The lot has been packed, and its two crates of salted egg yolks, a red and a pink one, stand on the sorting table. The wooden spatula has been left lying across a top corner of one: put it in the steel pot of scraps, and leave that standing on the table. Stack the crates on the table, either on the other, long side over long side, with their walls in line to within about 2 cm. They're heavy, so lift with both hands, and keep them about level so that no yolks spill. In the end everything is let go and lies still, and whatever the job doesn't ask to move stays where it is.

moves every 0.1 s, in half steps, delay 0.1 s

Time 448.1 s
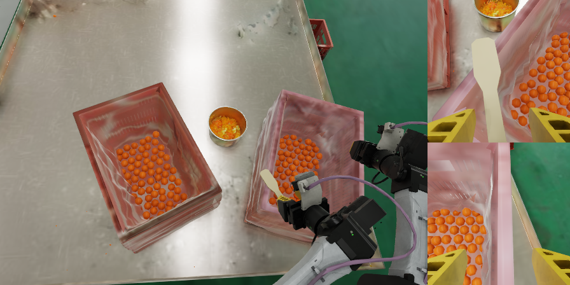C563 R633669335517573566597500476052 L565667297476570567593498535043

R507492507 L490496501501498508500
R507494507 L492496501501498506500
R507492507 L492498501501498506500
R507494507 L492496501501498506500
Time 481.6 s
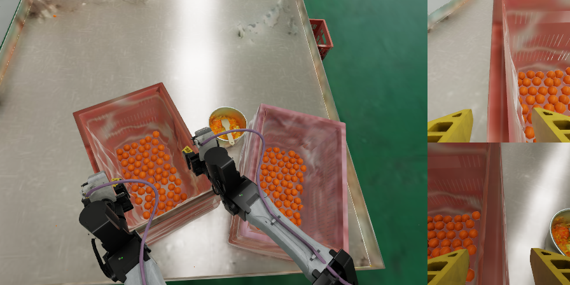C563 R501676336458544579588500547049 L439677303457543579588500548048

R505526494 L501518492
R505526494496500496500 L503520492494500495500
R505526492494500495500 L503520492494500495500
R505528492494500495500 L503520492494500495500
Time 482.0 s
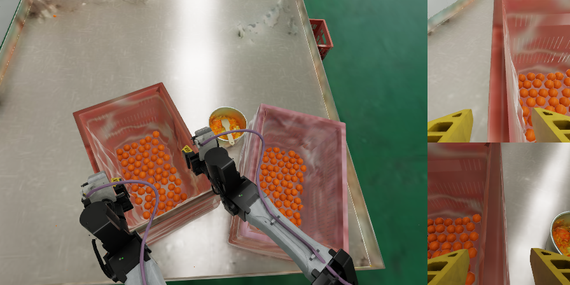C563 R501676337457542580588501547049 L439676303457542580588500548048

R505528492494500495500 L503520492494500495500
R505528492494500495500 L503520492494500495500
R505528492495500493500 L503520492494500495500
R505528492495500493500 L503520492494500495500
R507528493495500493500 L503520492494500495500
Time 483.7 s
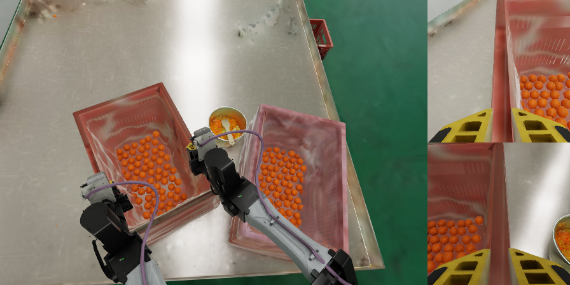C563 R500675337456541580588501548014 L439676303455541579587500549014

R501438508517502514494 L498436514516504516494
R501438508515502514494 L498436514516504516494
R501438508515502514494 L498436514516504516490
R501438508517502514490 L498436514516504516490
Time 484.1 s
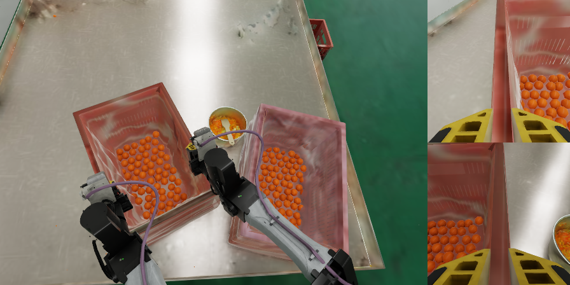C563 R500675337456541580588501548014 L439676303455541579587500549014

R501438508517502514490 L498436514516504516490
R501438508515502514490 L499436512516504516490
R501438508515502514490 L497438512516504516490
R501438508517502514490 L497438512516502516490
R501438508515502514490 L497438512516504516490
R501438508515502514490 L497438512516502516490
R501438508517502514490 L495438509516502516490
R501438508517502514490 L497438512516502516490
R501438508517502514490 L495438509516502516490
R501438508515502514490 L495438509516502516490
R501438508515502514490 L495438509516502516490
R501440508515502514490 L497438512516502516490
R501440508515502514490 L497438512516502516490
R501438508515502514490 L495438509516502516490
R501440508515502514490 L495438509516502516490
R501440508515502514490 L495438509516502516490
R501440508515502514490 L495438509516502516490
R501440508515502514490 L495438509516502516490
R501438508515502514490 L495440509516502516490
R501440508515502514490 L495440509516502516490
R499440506515502514490 L495440509516502516490
R499440506515502512490 L495440509516502516490
R499440506515502512490 L495440509516502516490
R501440508515502512490 L495442509515502514490
R501440508515502514490 L495442509515502514490
R501440508515502514490 L495442509515502514490
R499440506515502514490 L495442509515502514490
R499440506515502512490 L495442509515502514490
R499440506515502512490 L495444509515502514490
R501440508515502512490 L495446509515502514490
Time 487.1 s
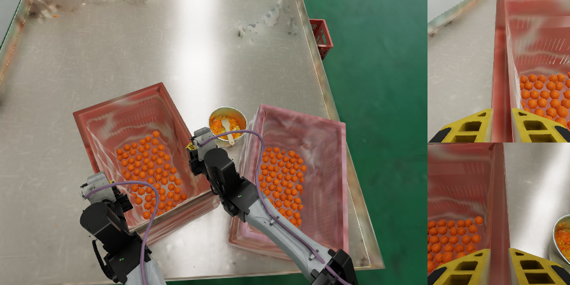C563 R500675337456541580588501548014 L439676303455541580587501549014

R501440508515502512490 L495448509515502514490
R504448504515502510490 L499454506515502510490
R504452502513502508490 L502458502513502508490
R506456501511502505490 L504464500511502505490
R508462497511502505490 L508468499512502503490
R511466495510502503490 L511474495510502501490
R513472493510502501490 L513478493510502499490
R513472493508502501490 L513480495510502499490
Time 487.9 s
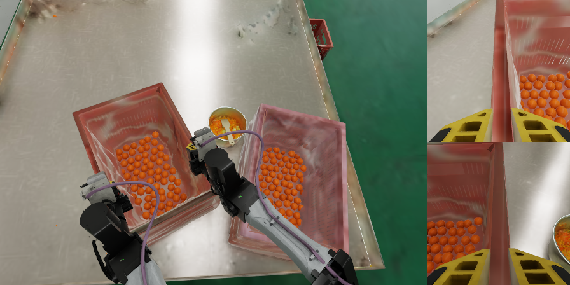C563 R500675336456540580588501548014 L439675303455541579587501548014

R513472495508502501490 L510482497510502499490
R511472495508502499490 L510484499510502499490
R511472495508502499490 L510484499510502499490
R510472497508502499490 L510484499510502499490
R510472497508502499490 L510484499510502499490
R510472497508502499490 L510484499510502499490
R510472497508502499490 L510484501510502499490
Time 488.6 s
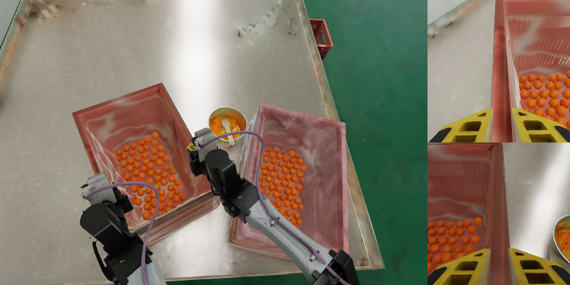C563 R500675336455540580588502548014 L439675302455541579587502549014

R512472497508502499490 L508486501510502499490
R512472499508504499490 L506484505510502499490
R510472501508504501490 L503484506510502499490
R510472501508504501490 L503484508510502499490
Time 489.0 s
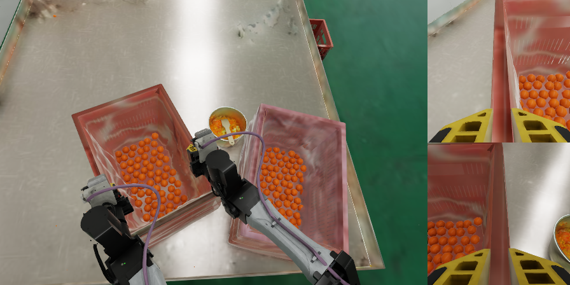C563 R500675335455540580587501549014 L440675301455541579587501549014

R510472501508504501490 L503484508510502499490
R510472501508504501490 L503484508510502501490
R510474501508504501490 L503484508510502499490
R510474503508504501490 L501484508510502499490
R508474503508504501490 L501484508510502499490
R508474503508504501490 L501486510510502499490
R508474503508504501490 L501486510510502499490
R508474503508504501490 L501484510510502501490
R506452499512506503490 L500472504512504501490
R505430494515506508490 L496460500512504501490
R506412479515510508490 L497438490514508504490
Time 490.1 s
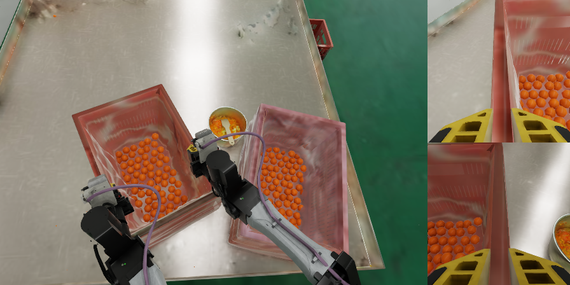C563 R501675335455540580587501549014 L440675300455541579587501549014

R508392465515514510490 L498418484514512504490
R512368449517518512490 L496386477515516506490
R517344439519522514490 L497360475517520508490
R515360459519518514490 L499376488517518508490
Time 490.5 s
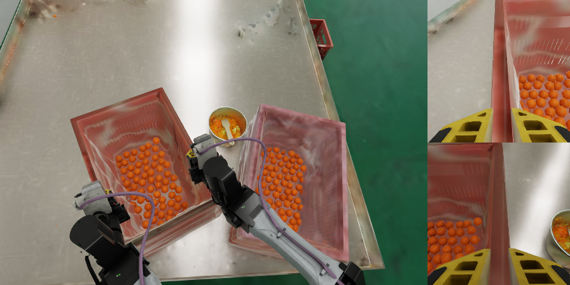C563 R501668326459541581589500545014 L439668294459543580589500546014

R517356456519518512490 L502372484519518506490
R520360448515520510490 L505378476516518504490
R526360432511522507490 L508378467512522499490
R531360423509524507490 L512374461510524497490
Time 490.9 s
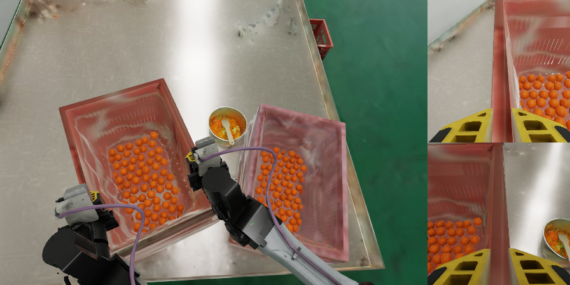C563 R500651318461536585591500541014 L437651288461537584591500542014

R543362424509526505490 L522374464510526497490
R551370425508528503490 L530382469511528493490
R562384428504530498490 L537396474509530489490
R568398431502530496490 L543408477508530487490
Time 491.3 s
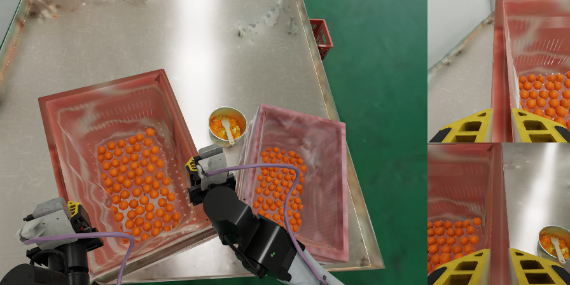C563 R503629305465530589593500537014 L439629278463531588592502538014

R580410434500528496490 L555416478506530485490
R585418437500528496490 L563420477506530485490
R597432446498526496490 L578432485504528484490
R606444453497524494490 L590442490502528482490
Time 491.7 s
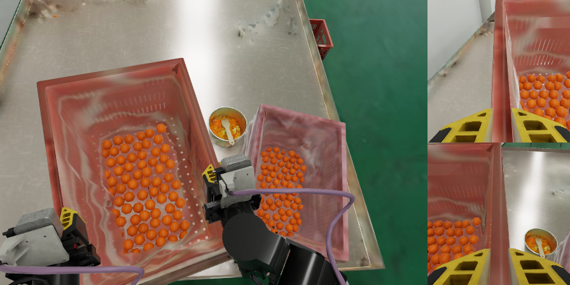C563 R514611294471527592595500530014 L448610272470528591595502531014

R606470472495522493490 L590468506500526482490
R604488483495522493490 L585488515498524480490
R593502494495520493490 L576504525496522479490
R586506502494518495490 L575508530496518481490
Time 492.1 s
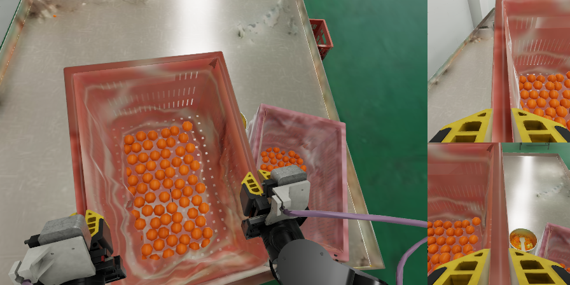C563 R530603288478526594597501523014 L462602271476527593597503524014

R585504510494516495490 L575508534496516483490
R581504513494516495490 L570510538496514485490
R575504516496514498490 L568510542495512487490
R570504520498514500490 L563510547495512489490
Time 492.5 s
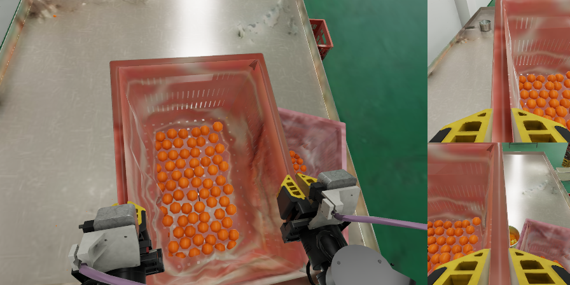C563 R546601287484527595599500516014 L477600275483529594598502517014

R562504523498514500490 L557508553497510492490
R557500527500516500490 L554508558499510494490
R555498530502516500490 L555506565501508494490
R551496534502516502490 L551502566500508496490
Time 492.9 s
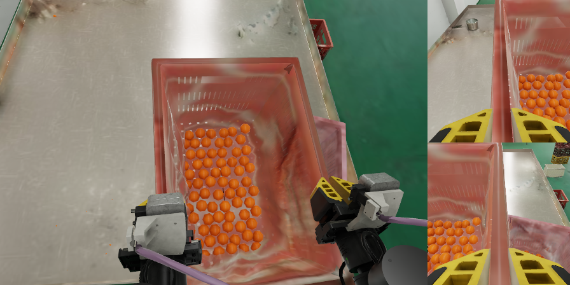C563 R560602287491529595600500509014 L491601279490531595599501510014

R550492536504514504490 L553498566502506496490
R550488538506512505490 L555494568504504496490
R554486542508514505490 L562492575506506499490
R536484542508512505490 L542492571506504499490
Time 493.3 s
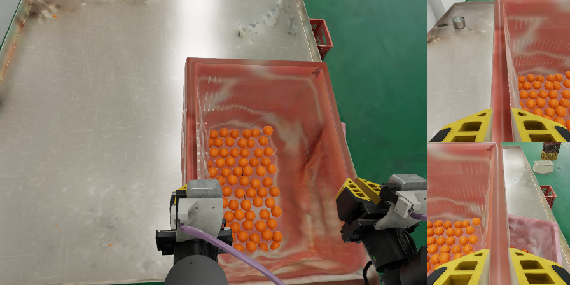C563 R572603286497532595600499504014 L503602283496533594600500504014

R537480546509514505490 L546488578508504499490
R543478549510514503490 L553488580510506499490
R559478549512516503490 L571488586510508499490
R543476547513514506490 L553484580512506499490
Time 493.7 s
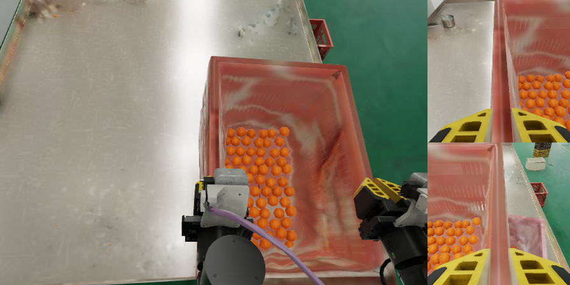C563 R582603287503533594600498498014 L512604288502534594600499498014

R545476549513514506490 L555482581512504499490
R548472554514512504490 L558480579514504500490
R560470555514512502490 L571480584514504498490
R570468554516514502490 L581478589514508498490
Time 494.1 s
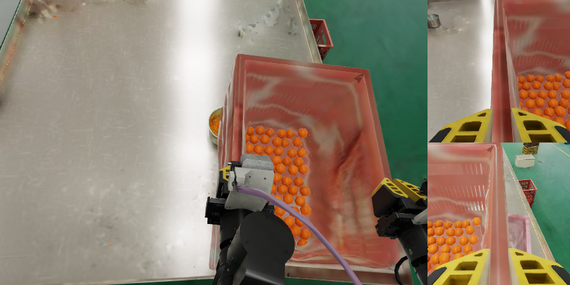C563 R592604288510535593599497490014 L522605293509536593600498491014

R570468554516514502490 L581474589516508498490
R562466557518510504490 L571470582518504500490
R552464558518506502490 L558468575518500498490
R542462559520502502490 L547466568518498498490
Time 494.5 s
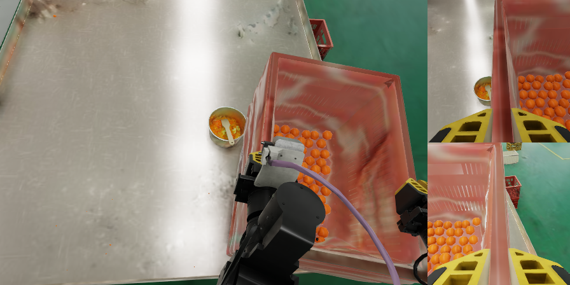C563 R604605288520536591598495480014 L536607301519538591598496481014

R534462558520500502490 L537464563520496498490
R528460555520500502490 L532464558520494498490
R518462552520498502490 L521464551520492498490
R517460550520498502490 L519462550520494498490
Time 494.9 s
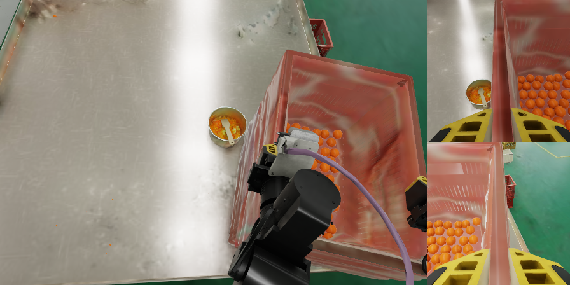C563 R609605290522537590597496478014 L541608304522538590597497478014

R517460548520498502490 L519464548520494498490
R519462546520498502490 L521464549518494498490
R521462545518500502490 L523466549518496498490
R517462544520498500490 L519468544518494498490
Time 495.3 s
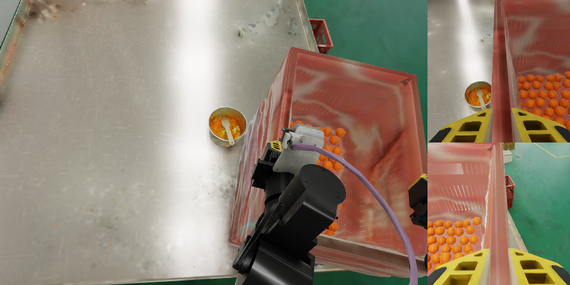C563 R611605290523536590597496477014 L543607306523537590597497477014

R511464544518498500490 L511470542517492496490
R508464541518496500490 L508470539516492498490
R508464541518498500490 L508470539517492496490
R508464541518498500490 L508472539517492496490
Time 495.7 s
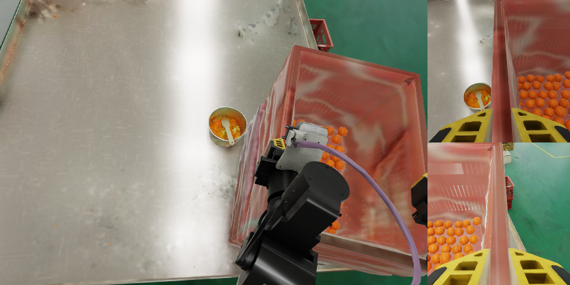C563 R611605291523536590597497476014 L543607306523537590597497476014

R508466541518498500490 L508474537517492496490
R508466541518496500490 L508474537516492498490
R508466541518498500490 L508474537516492498490
R508466541518498500490 L508474537517492496490
R508466541518498500490 L508474537517492496490
R506462537518498500490 L508470535518494498490
R503458530520498502490 L507464531520494498490
R503458530520498502490 L507464531520494498490
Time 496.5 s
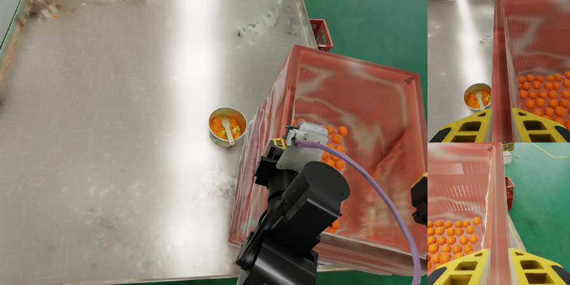C563 R611605291523536591597497477014 L543607306523537590597497477014

R505458531520498502490 L507464531518496498490
R505458531520498500490 L507464531518496498490
R505458531520498500490 L507464531520494498490
R505458531520498500490 L507466531518496498490
R505458531520498502490 L509466531518496498490
R505458531520498502490 L509466531518496498490
R505458529520498500490 L509466531518496498490
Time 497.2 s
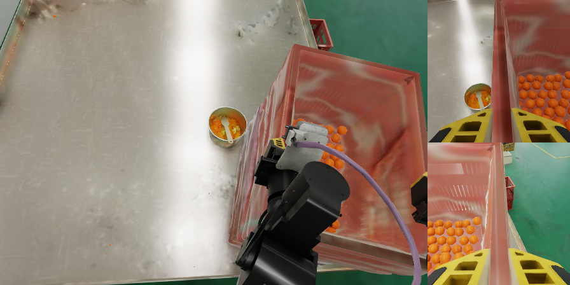C563 R611605291522536591597497477014 L543606306522536591597498477014

R505460525520498500490 L509466531518496498490
R505460525520500500490 L511466531518498498490
R505458525520500500490 L511466531518498498490
R505460525520500500490 L511466531518498498490
R505460525520500500490 L511466531518498498490
R505460525520500500490 L511466531518498498490
R505460525520500500490 L511466531518498498490
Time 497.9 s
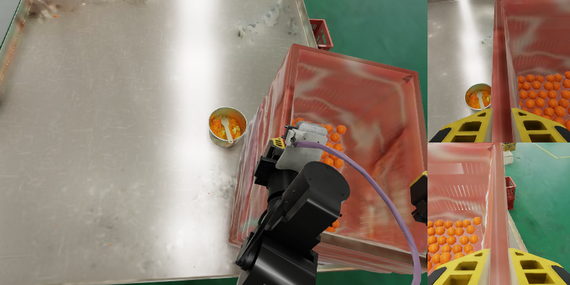C563 R611605292522535591597497478014 L543606306522536591597498478014

R506460523518500500490 L511468529518498498490
R506462523518500500490 L509470527516498498490
R504464517516500500490 L508472523516498498490
R503464510516500500490 L508472519516498498490
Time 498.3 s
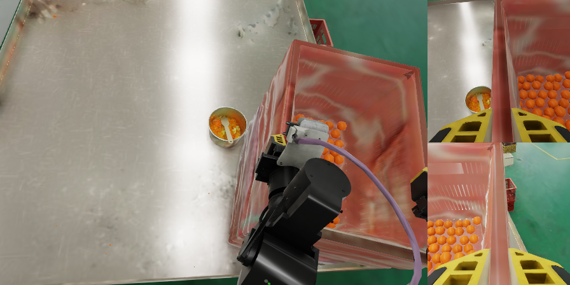C563 R611605294521535591598498478014 L543606308521535591598498478014

R501464508516500500490 L506470517514498498490
R501462506516500500490 L506472517514498498490
R501464506516500500490 L506472515514498498490
R501464506516500500490 L506474515514498498490
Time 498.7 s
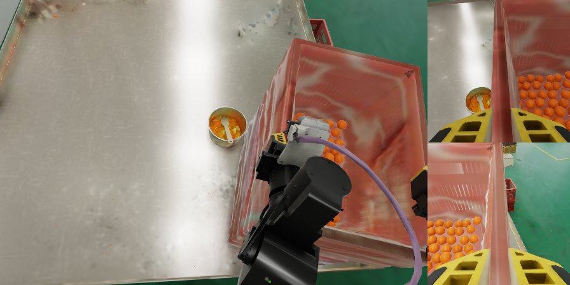C563 R611604294521534591598498478014 L543605308521535591598498478014

R501464506516500500490 L507474513514498498490
R501464506516500500490 L505474513514498498490
R501464506516500500490 L506474515514498498490
R501464506516500500490 L506474515514498498490
R502466504516500500490 L504474515514498498490
R502466504514500500490 L505476513514498498490
R500468504514500500490 L507476513512498497490
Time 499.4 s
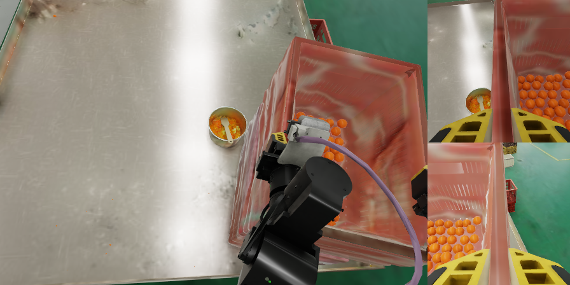C563 R611604294521534592598499478014 L544605309521534592598498478014

R500470504514502498490 L505478513512498497490
R500472502512502497490 L505480511510498497490
R500474502512502499490 L505482511510498497490
R502474500512502499490 L505482511510498497490
R502472500512502497490 L505482511510498497490
R500474502512502497490 L505482511510498497490
R500474502512502499490 L505482511510498497490
R500474502512502499490 L505482511510498497490
R500472500512502499490 L505480511510498497490
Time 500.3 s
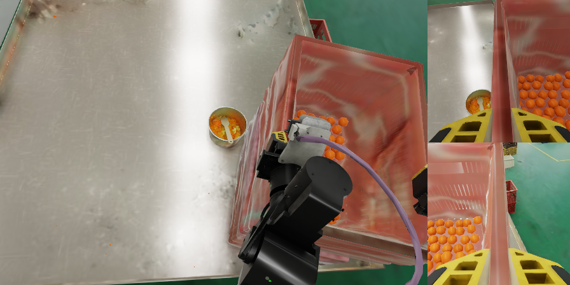C563 R612604295521533592598498478014 L544605309521533592598498478014

R498472500512500499490 L503478508510500497490
R498470498514500500490 L503476506510500497490
R498470498514500500490 L503476506512500497490
R496474498512502499490 L501480506510500497490
R494476497512502497490 L501484508510500497490
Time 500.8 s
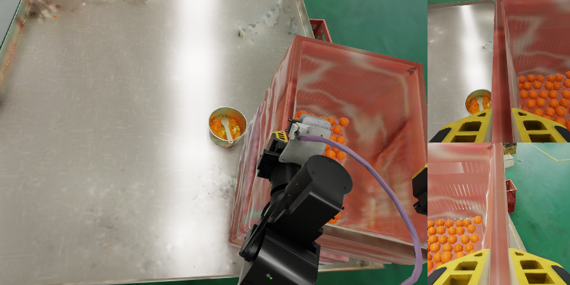C563 R612604295521534592598498478014 L544605310521533592598498478014

R494484499510502499490 L499492510508502497490
R496492502508504499490 L498498514506502497490
R498498504508506499490 L498504518506502497490
R500500504508506499490 L500504518506504497490
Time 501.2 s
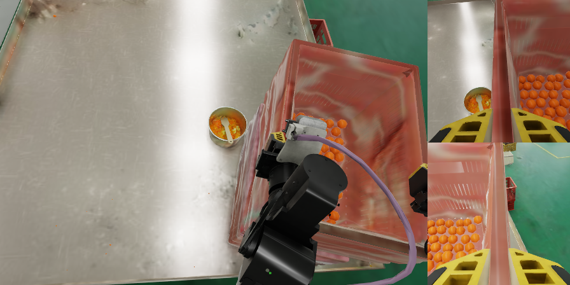C563 R612606296521536591598498478014 L544608311521535591598497478014

R502496502510506497490 L502500516508504497490
R504492504512506497490 L502494514508502497490
R502486502514504498490 L501488512510502497490
R502482502514504498490 L499484510510502497490
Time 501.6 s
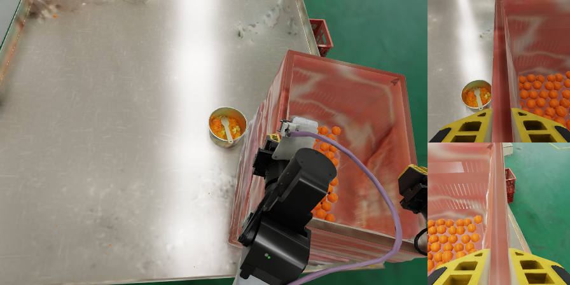C563 R612614298522542588597497477014 L545616313522541589597497477014

R500482500512504497490 L497484508510500497490
R502488500508504497490 L497492506506500497490
R502498498504504498490 L498500504502500498490
R502506498500504498490 L496508504498502500490
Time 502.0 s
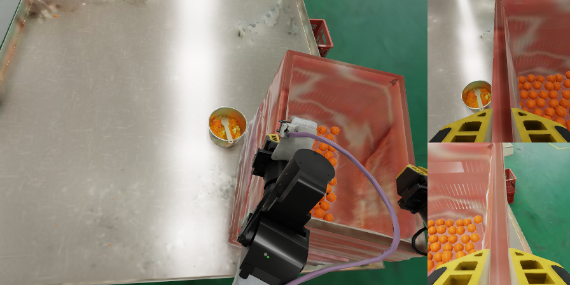C563 R612613298522541589597498477014 L544615313522539589597497477014

R502516498496504500490 L498518504494502501490
R502524496492504501490 L498528504490502503490
R502534496488504501490 L500538502485502504490
R503544494482504502490 L500550502481502506490
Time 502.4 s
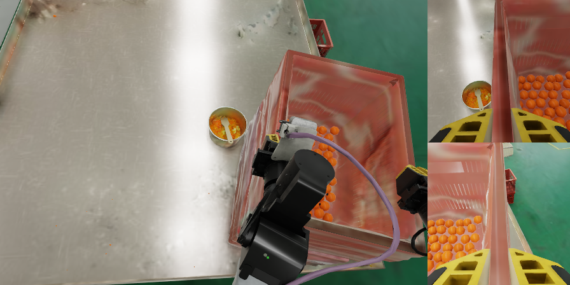C563 R612614298522540589597498477014 L544615313522539589597498477014

R503550494479504504490 L498556502479502508490
R503556494477504504490 L498564502477502509490
R503556494477504504490 L498564502477502509490
R501556494477504504490 L498564502477502509490
R503554494477504504490 L498562502477502509490
R503554494477504504490 L498564502477502509490
R503554492477504504490 L498564502477502509490
R503554494477504504490 L498564502477502509490
R503556494477504504490 L498564502477502509490
R501554494477502504490 L498562502477502509490
R503554494477504504490 L498562502477502509490
R501554494477502504490 L498562502477502509490
R501554494477502504490 L498562502477502509490
R503554494477504504490 L498562502477502509490
R501554494477502504490 L498562502477502509490
R501554494477502504490 L498562502477502509490
R501554494477502504490 L498562502477502509490
R499554494477502504490 L498562502477502509490
R499554494477502504490 L498564502477502509490
R501554494477502504490 L498562502477502509490
R503554494477504504490 L498564502477502509490
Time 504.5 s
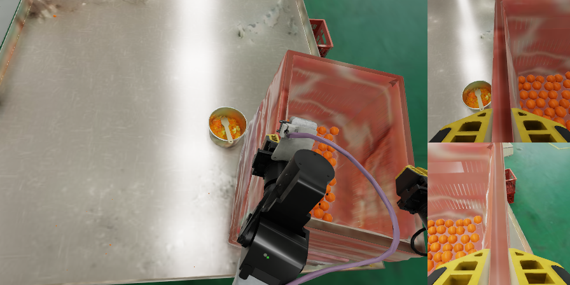C563 R612614298522540589597498477014 L544615313522539589597498477014

R503554494477502504490 L498564502477502509490
R502536496484502500490 L498544502483502506490
R502520498492502499490 L498526504490502503490
R502520498492502499490 L498528504490502503490
R502520496492502499490 L498528504490502503490
R502520498492502499490 L498528504490502503490
R502520498492502499490 L500528504490502503490
R502520498492502499490 L500528504490502503490
R502520496492504499490 L500528504490502503490
R502520498492502499490 L498528504490502503490
R502520498492502499490 L498528504490502503490
R502520498492502499490 L498528504490502503490
R502520498492502499490 L500528504490502503490
R502520498492502499490 L500528504490502503490
R502518498492502499490 L500528504490502503490
R502518498492502499490 L498528504490502503490
R502518498492502499490 L498528504490502503490
R502518498492502499490 L498528504490502503490
R502518498492502499490 L500528504490502503490
R502518498492502499490 L500528504490502503490
R502518498492502499490 L502528502490502503490
R500534496486502502490 L502540500485502506490
R499550494479500506490 L500552498479500510490
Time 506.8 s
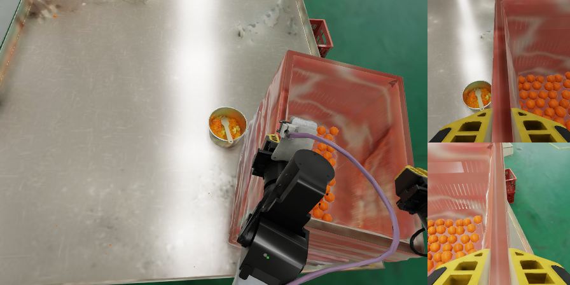C563 R612614298522540589597499477014 L544615313522539589597498477014

R501548494479500506490 L498552498481500508490
R501546494479500506490 L498552500481500508490
R501542494481500504490 L498550500481500508490
R501540494481500504490 L498550500481500508490
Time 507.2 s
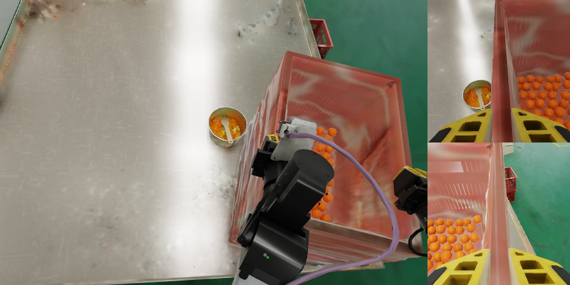C563 R612615298521541588597499477014 L544616313521540589597498477014

R501540494481500504490 L498550500481500508490
R501540494481500504490 L498550500481500508490
R501540494481500504490 L498550500481500508490
R501540494481500504490 L498550500481500508490
R501540494481500504490 L498550500481500508490
R501540494481500504490 L498550500481500508490
R499538494481500504490 L498550500481500508490
R497536492483500504490 L498550500481500508490
R495532487483500504490 L498550500481500508490
R498530486483500504490 L498550500481500508490
R497532488483500504490 L498550500481500508490
R498530486486500502490 L498550500481500508490
R496530485486500502490 L498550500481500508490
R497532488485500504490 L498550500481500508490
R499536490483500504490 L498550500481500508490
R499536490483500504490 L498550500481500508490
R497534492483500504490 L498550500481500508490
R497534492483500504490 L498550500481500508490
R497534490483500504490 L498550500481500508490
R498530486486500502490 L498550500481500508490
R498530486486500502490 L498550500481500508490
R497530488486500502540 L498548500481500508540
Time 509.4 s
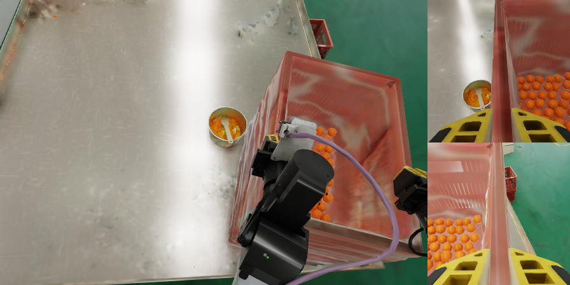C563 R612615298521542588597499477014 L544616313521540589597498477014

R497530490486500502540 L498546500483500508540
R495526491488498503535 L498552500479498508535
R490522485489496505509 L498584504467496510509
R488516485491496505500 L500608514460496516500
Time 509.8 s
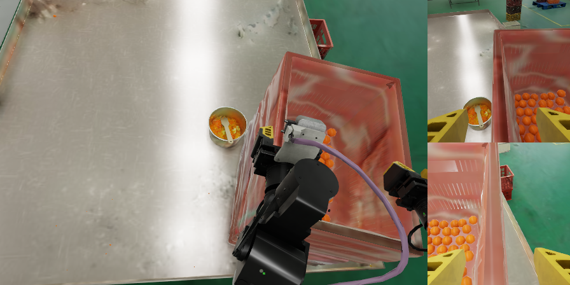C563 R613616299524543587597498475059 L544603311525524594597497475059

R486508484495496508500 L502620520455496521500
R486490484501496506500 L500608518460496520500
R486474482508494503500 L498594516462496516500
R485452476514494502500 L499578512468494513500
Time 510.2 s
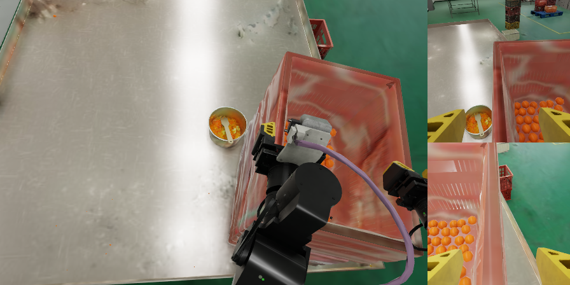C563 R614616299524543587597498474059 L544601310526520595597499474059

R481436470522494500500 L497570508473494511500
R476426461526492499500 L496572504475494511500
R475428455528492497500 L492570497477494511500
R474432447528492497500 L494576499475492511500
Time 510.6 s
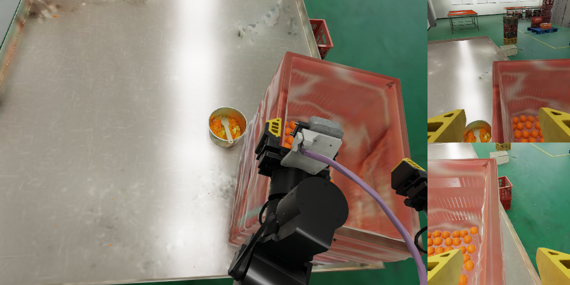C563 R613608298525534591597498474059 L543589305528506596596498472059

R474432443530492497500 L497586508470492513500
R475446449524492499500 L503606525464490514500
R476466463516492500500 L508626541456490517500
R478484479508490503500 L512642554449490521500
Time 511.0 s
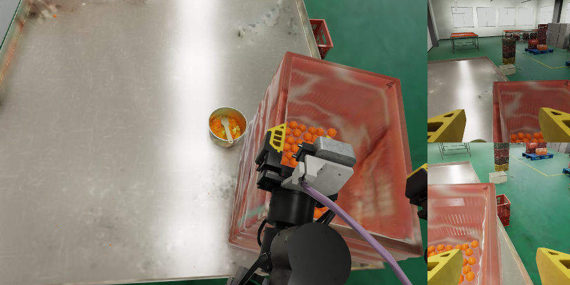C563 R613599291527521594596498473059 L541581298528493596596497472059

R479498488502490504500 L513648560447490522500
R481502490502490504500 L515652560445492522500
R481502490500490504500 L515652560445492522500
R481502490500490504500 L516650558445492522500
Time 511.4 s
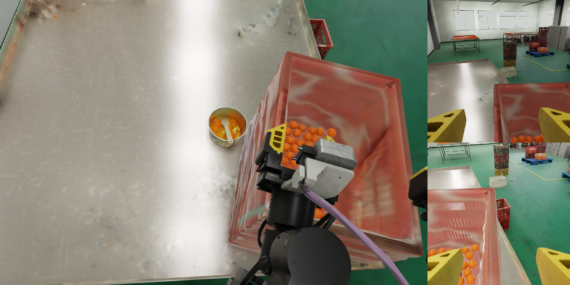C563 R612598291527519594596498473059 L541580298527492596596497472059

R479500488502490504500 L514648556445492522500
R479500486502490504500 L514648556445492522500
R479500486502490504500 L514648556445492522500
R479498486502490504500 L514648556443492520500
